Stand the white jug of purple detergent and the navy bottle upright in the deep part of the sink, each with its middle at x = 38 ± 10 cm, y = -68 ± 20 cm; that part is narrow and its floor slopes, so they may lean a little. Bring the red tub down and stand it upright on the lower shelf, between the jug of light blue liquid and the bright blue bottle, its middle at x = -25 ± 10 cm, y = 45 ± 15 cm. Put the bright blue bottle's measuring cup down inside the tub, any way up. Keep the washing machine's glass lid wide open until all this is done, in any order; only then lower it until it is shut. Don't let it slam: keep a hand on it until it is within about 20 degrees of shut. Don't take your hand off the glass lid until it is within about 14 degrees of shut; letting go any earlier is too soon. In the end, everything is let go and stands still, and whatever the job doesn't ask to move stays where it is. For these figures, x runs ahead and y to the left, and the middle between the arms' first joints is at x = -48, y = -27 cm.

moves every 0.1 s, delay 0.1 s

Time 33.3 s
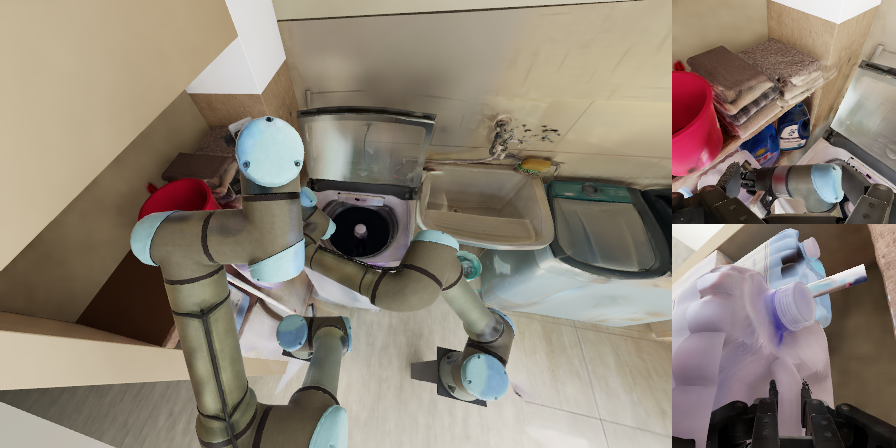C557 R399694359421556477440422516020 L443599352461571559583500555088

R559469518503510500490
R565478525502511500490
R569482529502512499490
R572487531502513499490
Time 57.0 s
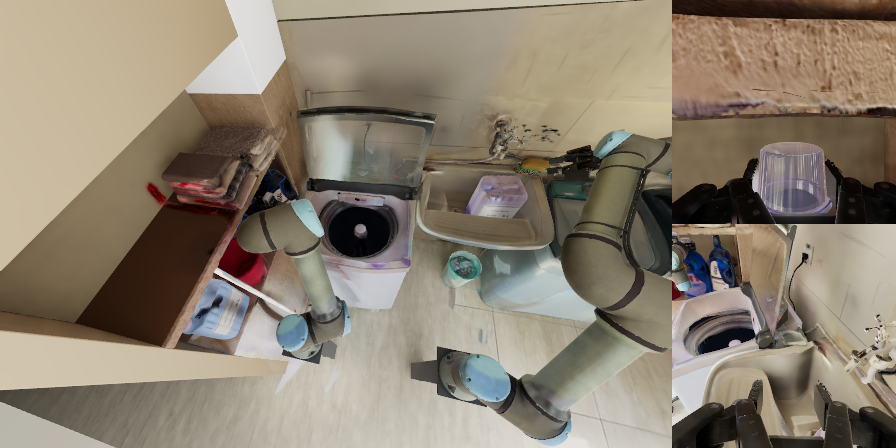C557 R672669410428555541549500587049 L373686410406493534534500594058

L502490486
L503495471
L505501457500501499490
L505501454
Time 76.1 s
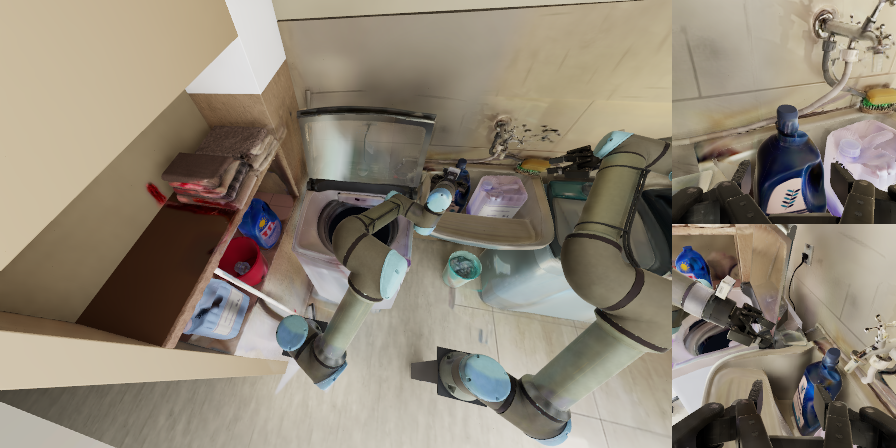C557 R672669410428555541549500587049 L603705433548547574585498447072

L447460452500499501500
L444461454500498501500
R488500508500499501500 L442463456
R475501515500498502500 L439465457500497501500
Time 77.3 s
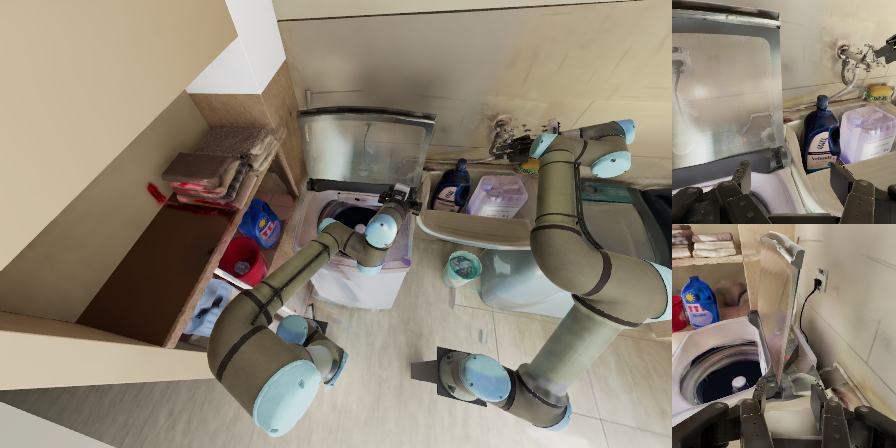C557 R629670436418545535542507590043 L537669385539551577589500454072

R436504540499497506500 L434470460
R436504540499496507500 L434470460499497500500
R436504540499496507494 L434470460
R436503540500496506494 L435470460499497501500
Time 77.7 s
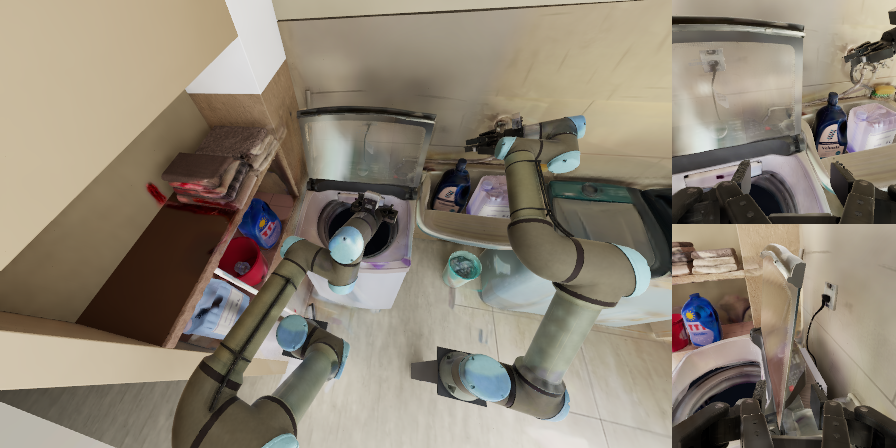C557 R606671450413538531537511592043 L514658370537552577590500457072

R446503534500498505493 L446476467
R456502527500498504500 L458480474500498500500
R471503518499499503500 L473486483
R478502514499498502500 L480489487500498500500
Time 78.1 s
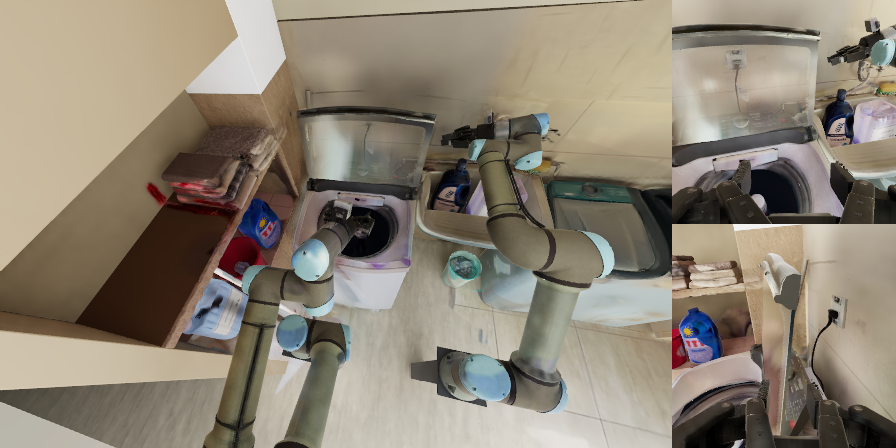C557 R588671461410533528534513593036 L497651359535553577591500459072

R489502507 L491494494
R494501503 L496496497
hold
hold
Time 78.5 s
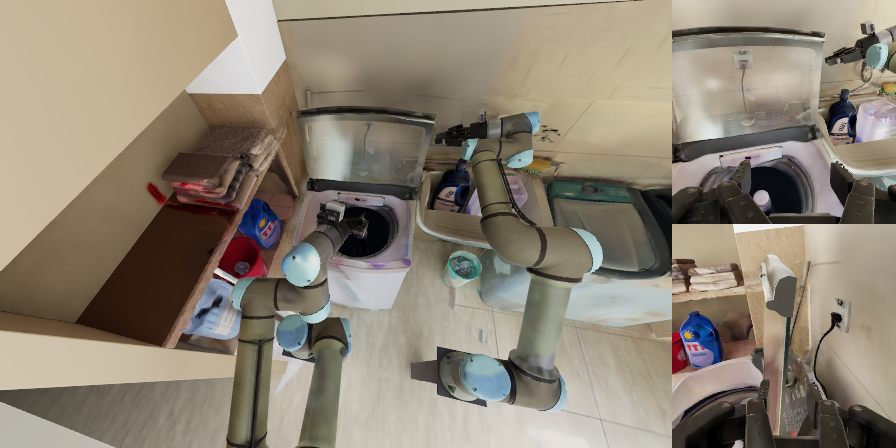C557 R586672462409533527533514593036 L494649358534553578592500460072

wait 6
R488505501501496501500
R475509502502493501500
R469510503502490502490
R472508504501489501490
R480506504500493501476
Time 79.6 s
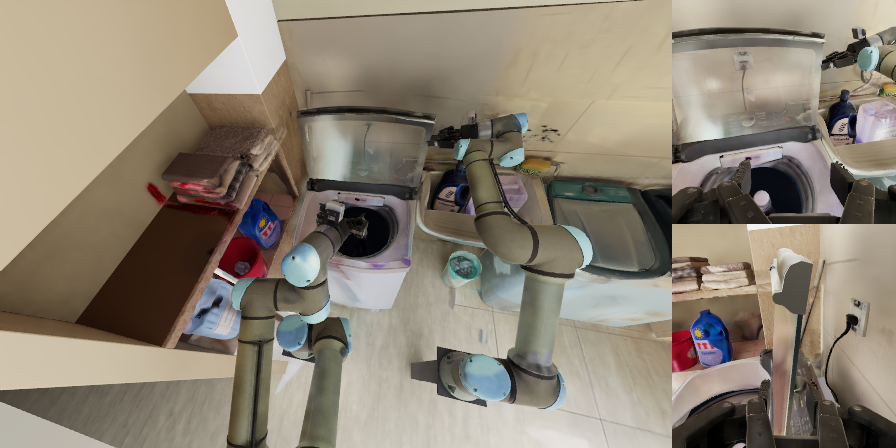C557 R577675463406531518523513596026 L494649358534553578592500460072

R485505503500497500485
R493504501500500500487
R496498500
R499498499
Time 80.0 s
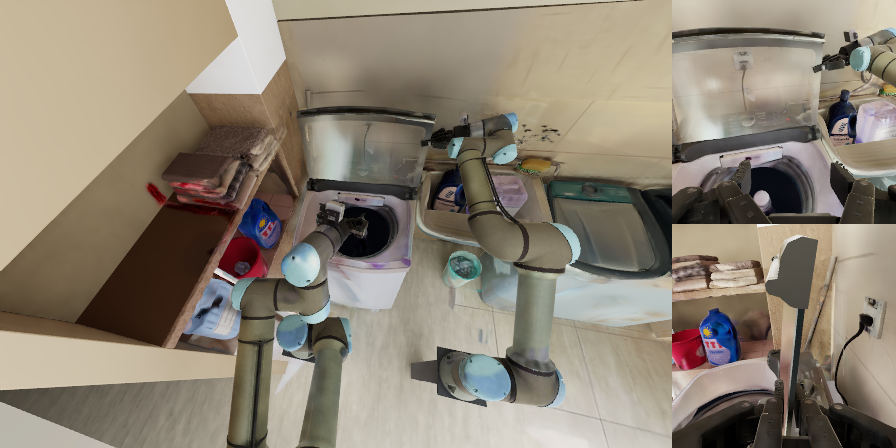C557 R573677464406530515520513597012 L494649358534553578592500460072

R499498500
hold
R500497500
hold
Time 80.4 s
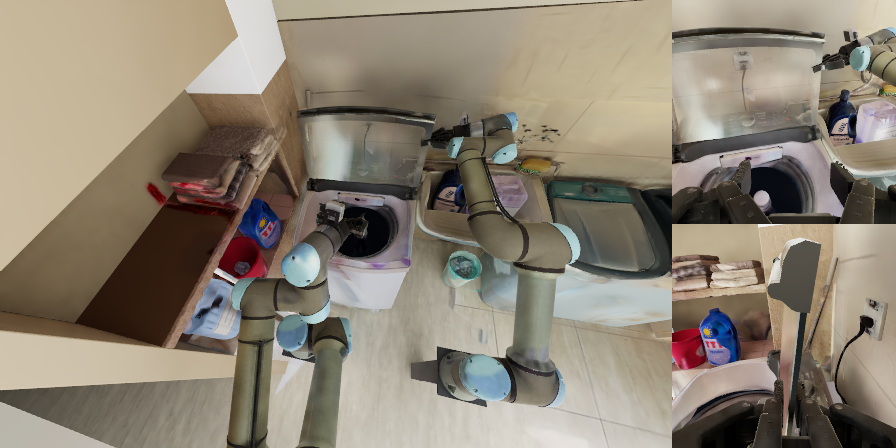C557 R572676464406531515520513597012 L494649358534553578592500460072

hold
R500498497
R500498495501500500500
R499497492503500499500
R498497491504500499500
R498497487506501499500
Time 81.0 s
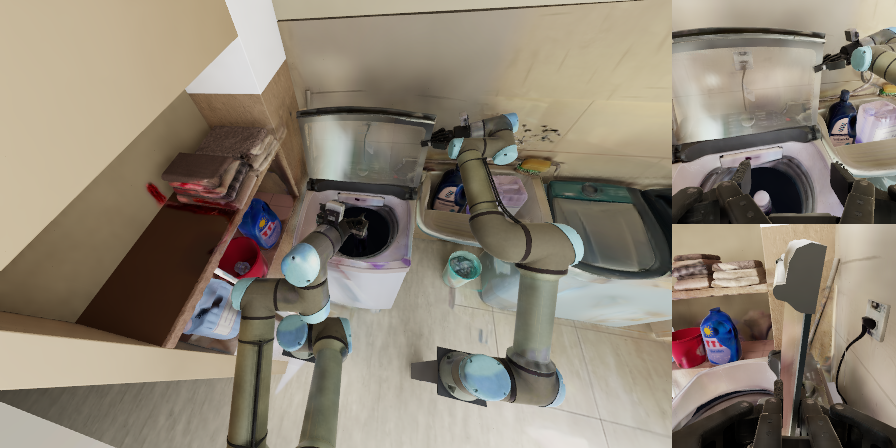C557 R572675462406531516520510597012 L494649358534553578592500460072

R497496484507501499500
R496496479508500497500
R495496476509500494500
R494495470511500491500
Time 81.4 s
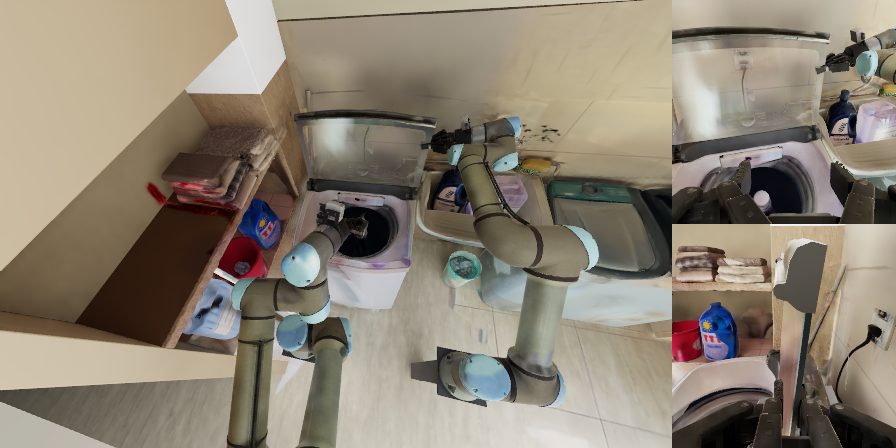C557 R571674455407532519520500598012 L494649358534553578592500460072

R494494466512501489500
R493494461514501487500
R493494458515501487500
R492497456516502486500
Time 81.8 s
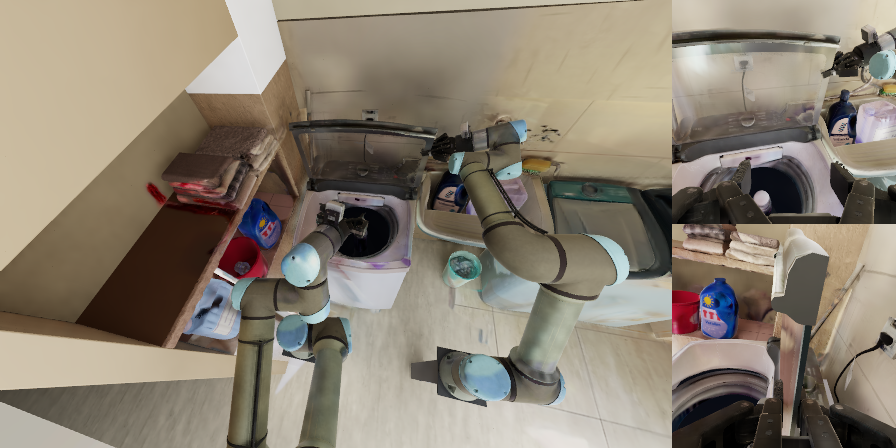C557 R568672441413542527520480596012 L494649358534553578592500460072

R492499455516503486500
R491503455516504486500
R491505455515504487500
R491509456515504487518
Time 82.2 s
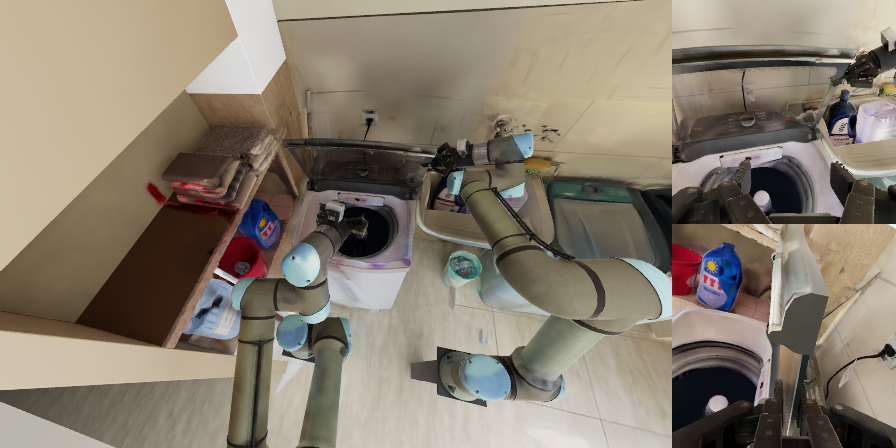C557 R565673425423550540519458589012 L494649358534553578592500460072

R492511455516505487518
R492516457517506487516
R493519459517506488500
R493522462517505490500
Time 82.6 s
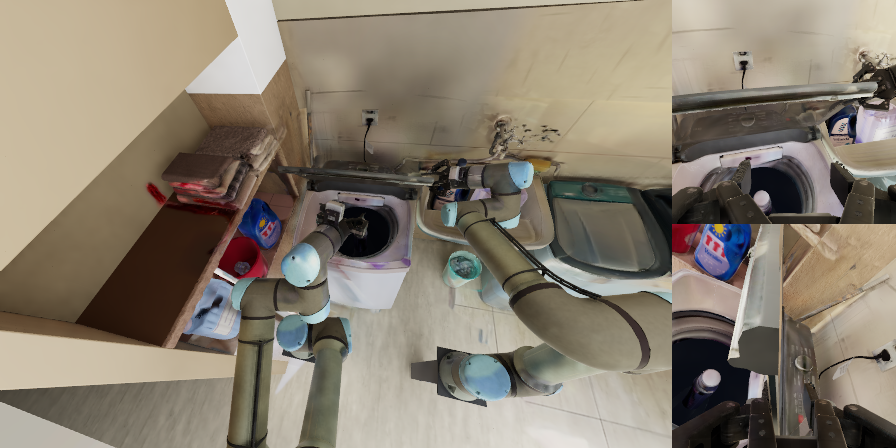C557 R563679409435552555516438577030 L494649358534553578592500460072

R493524463517503492500
R492527465517500492500
R492528466517497491500
R493530469517495490500
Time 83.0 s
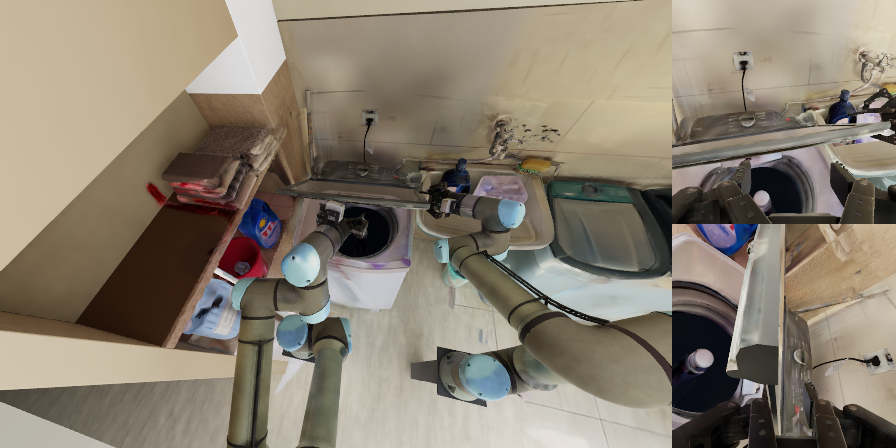C557 R560689396441546566509422562030 L494649358534553578592500460072

R493532470517495490500
R494533473517496490500
R494536474517497489500
R495536478516497489500
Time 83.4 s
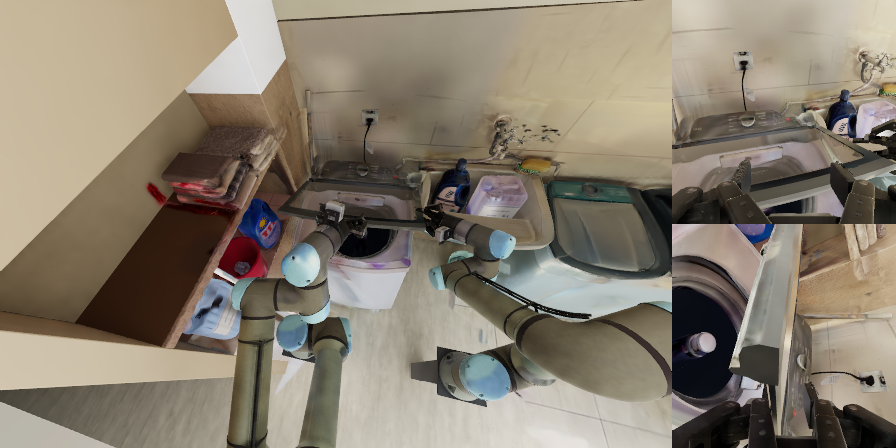C557 R558702385442538572496410544030 L494649358534553578592500460072

R496536480515497490500
R497534484515498491500
R497534485515499492500
R498533488514500494500
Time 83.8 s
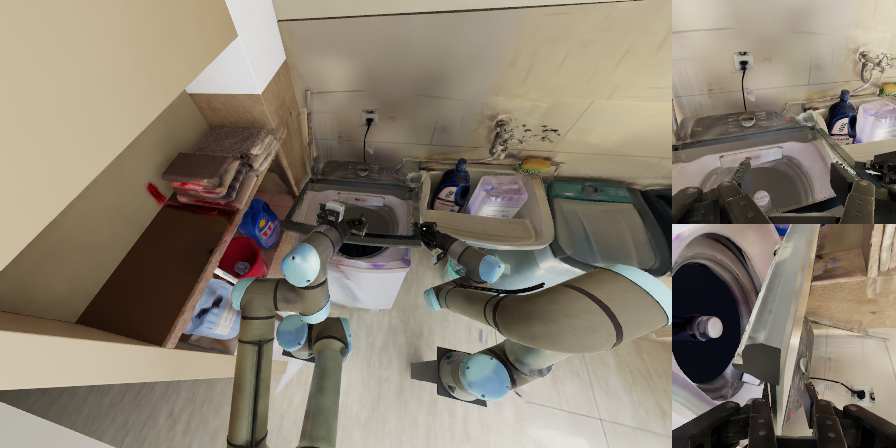C557 R556715378444531577483405526030 L494649358534553578592500460072

R498533489513500496500
R498530492513500497500
R498529493513500498500
R499526495512500498500
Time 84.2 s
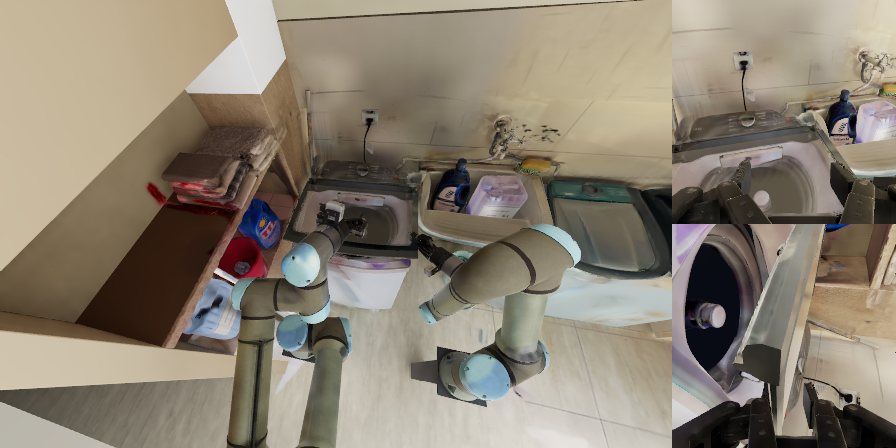C557 R556726375445521581479403511030 L494649358534553578592500460072

R499525496510500498500
R499521497509500498500
R499519498509500498500
R500516498508500499500
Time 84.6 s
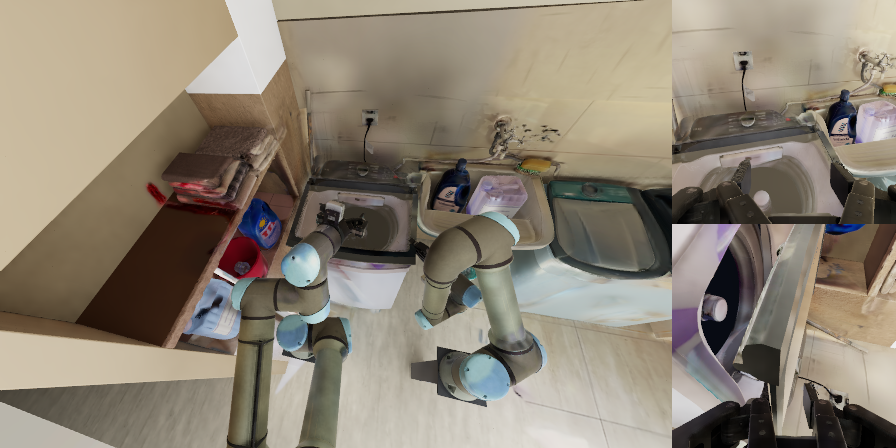C557 R555735373446513583477403499030 L494649358534553578592500460072

R500514499507500499500
R500510499505500499500
R500508499504500499500
R500505500503500500500
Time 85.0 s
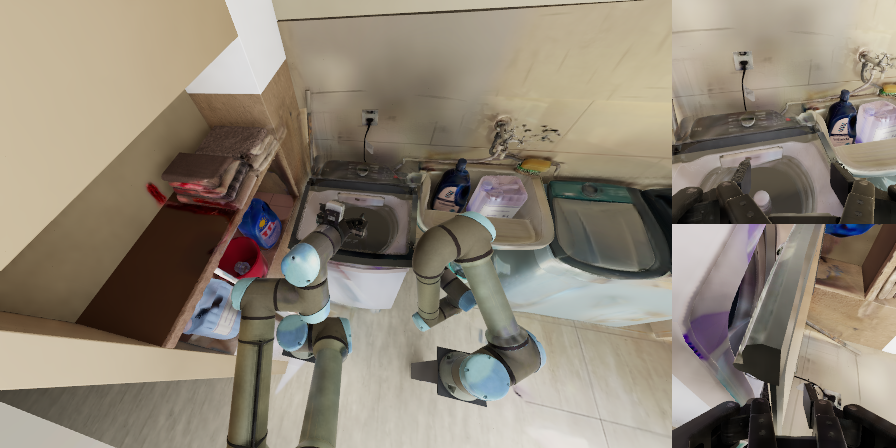C557 R555740373446508584475403493030 L494649358534553578592500460072

R500504500503500500500
R500504500
R500505499502500499500
R500504500
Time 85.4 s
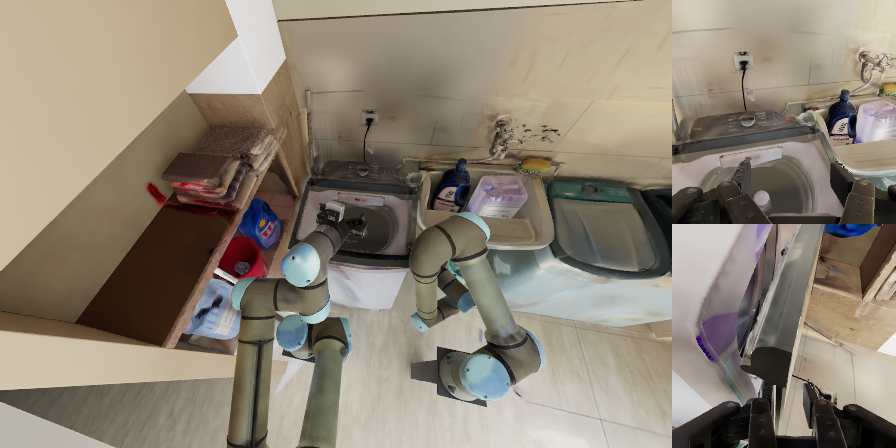C557 R555741373446505584475404490030 L494649358534553578592500460072

R499502500
hold
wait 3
R513501497499503500500
R526500494499506500500
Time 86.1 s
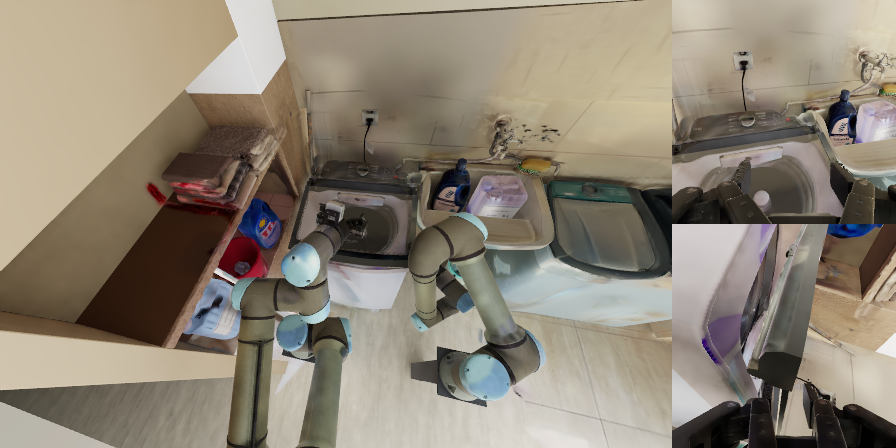C557 R556742373447505584475404490030 L494649358534553578592500460072

R537499492500509500500
R536498492500509500500
R528485495500506500521
R520471497500503500521
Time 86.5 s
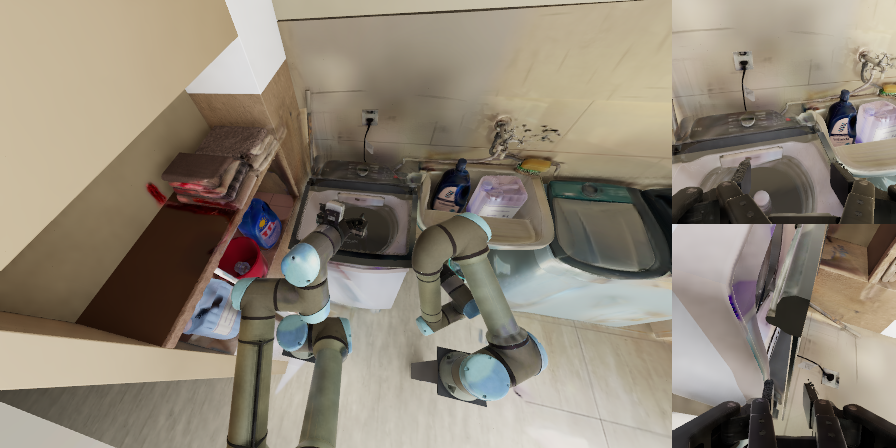C557 R569741370456506590474404493030 L494649358534553578592500460072

R511468500500501500529
R508476500500501500516
R504489500500500500509
R502495500
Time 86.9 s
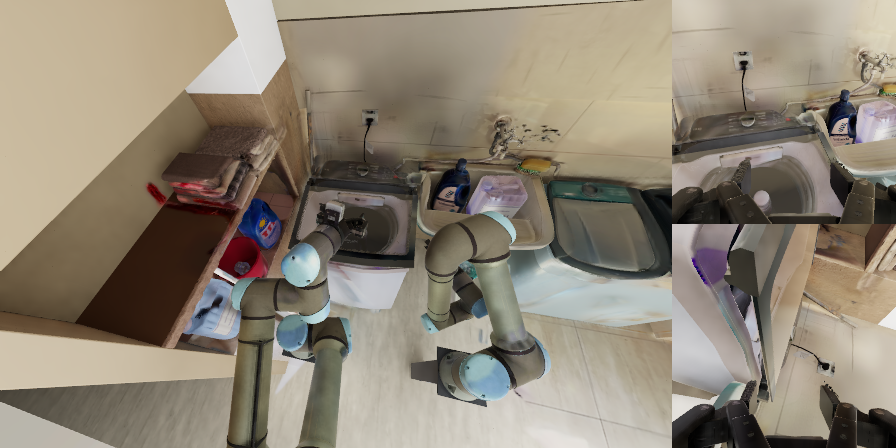C557 R572731370457505590474404493060 L494649358534553578592500460072

hold
hold
hold
hold
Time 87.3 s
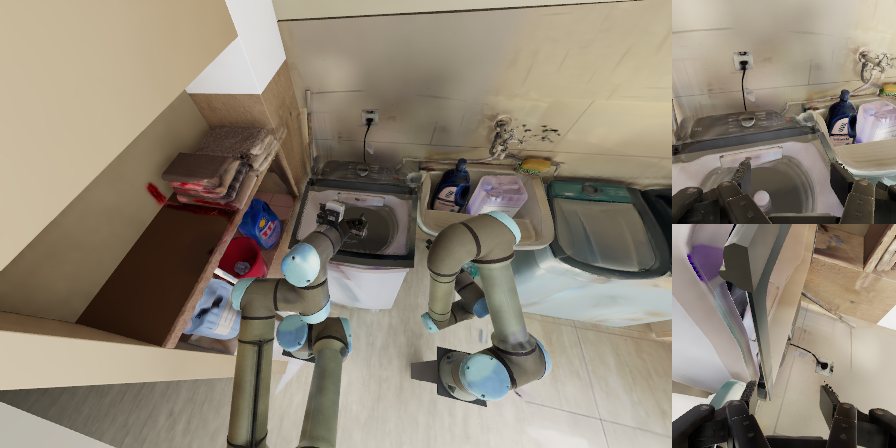C557 R572731370456505590474404493060 L494649358534553578592500460072

hold
hold
hold
hold
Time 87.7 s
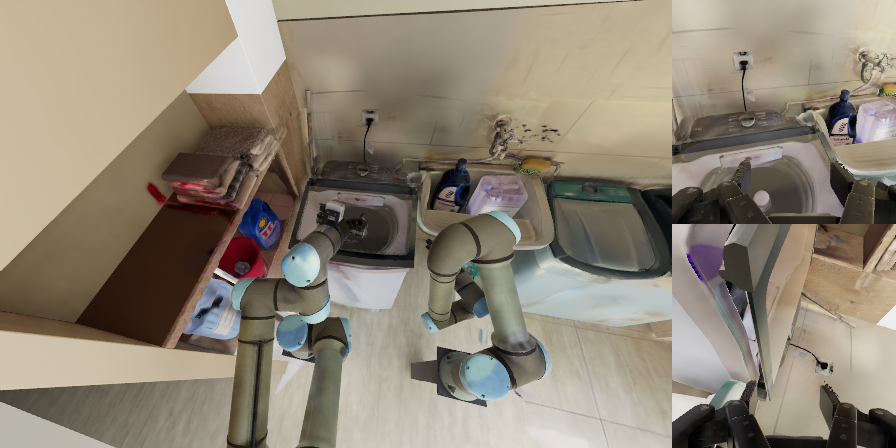C557 R572731371456505590474404493060 L494649358534553578592500460072

hold
hold
hold
hold
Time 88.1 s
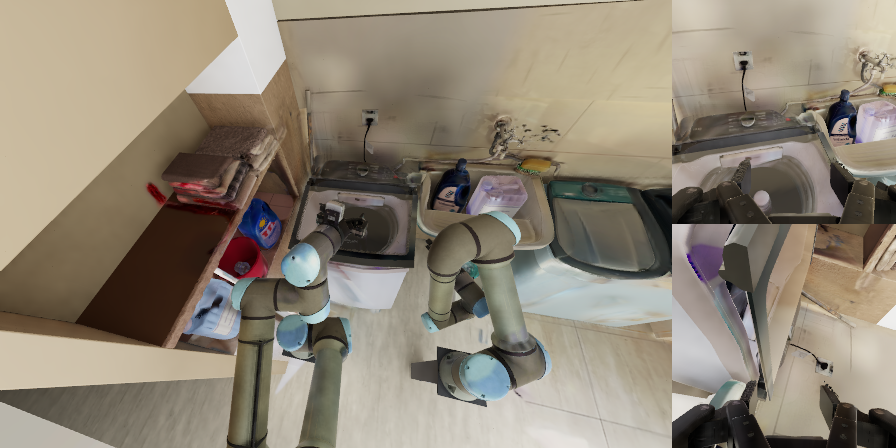C557 R572731371456505590474404493060 L494649358534553578592500460072

hold
hold
hold
hold
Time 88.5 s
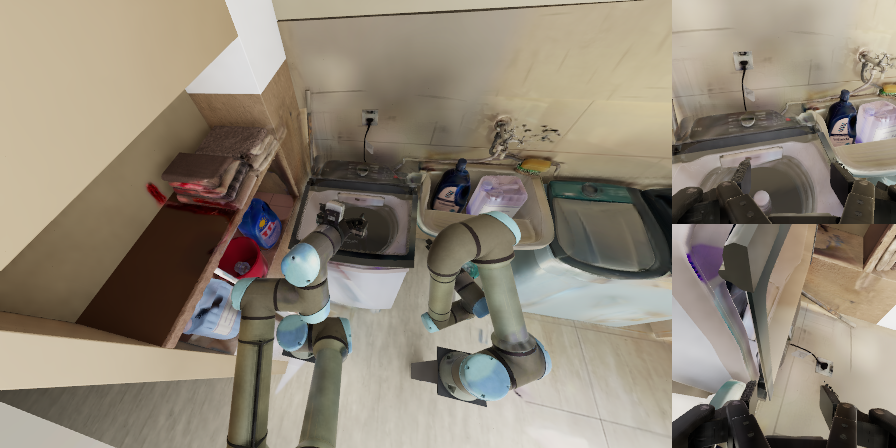C557 R572731371456505590474404493060 L494649358534553578592500460072

done
